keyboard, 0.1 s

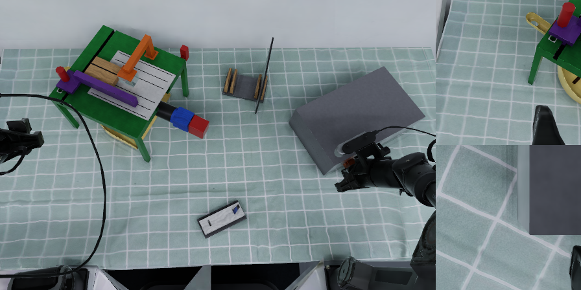R 341 807 252, -16 94 29, 88 1 47, 0. L -332 540 244, -12 70 70, 99 2 15, 44. Camera 847, 3 93 37, 100 -3 0

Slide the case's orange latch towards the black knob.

R> d5 w3
